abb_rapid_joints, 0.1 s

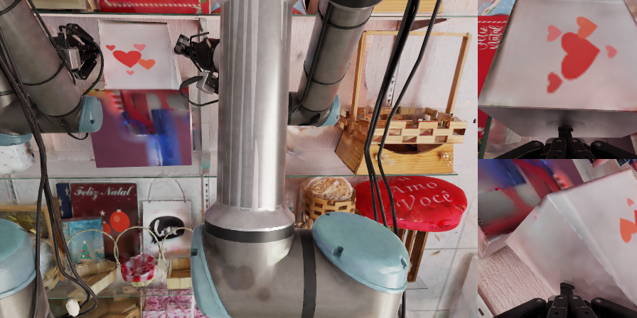R joints 85 -74 121 -229 -42 33, 586 50 352, 73 68 4, -60 61 52, 0. L joints 91 -79 128 -231 -120 -90, 567 241 352, 88 -48 3, 4 1 -100, 1. Camera -338 -59 421, 92 -5 -38, -5 -100 1
T_ROB_R: MoveAbsJ [84.9,-74.1,120.8,-229.1,-41.9,33.1], vmax, fine, tool0;
T_ROB_R: g_MoveTo 0.0;
T_ROB_L: MoveAbsJ [91.3,-79.2,127.7,-230.6,-119.9,-89.6], vmax, fine, tool0;
T_ROB_L: g_MoveTo 0.6;

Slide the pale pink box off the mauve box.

T_ROB_R: MoveAbsJ [83.9,-76.8,124.6,-230.5,-40.7,33.2], vmax, fine, tool0;
T_ROB_R: g_MoveTo 0.4;
T_ROB_L: MoveAbsJ [90.6,-81.7,131.1,-231.7,-119.4,-89.5], vmax, fine, tool0;
T_ROB_L: g_MoveTo 0.0;
